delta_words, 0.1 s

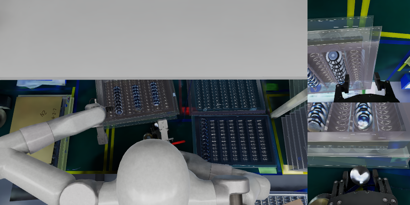R 16 1205 295, -19 58 79, 97 1 23, 52. L -255 1096 357, -6 91 40, -99 0 -14, 52. Camera 1222, -1 94 33, 100 1 0

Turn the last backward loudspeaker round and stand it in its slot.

R left 1 down 2 tipaway 0 open 1 L right 0 tipaway 0 open 1
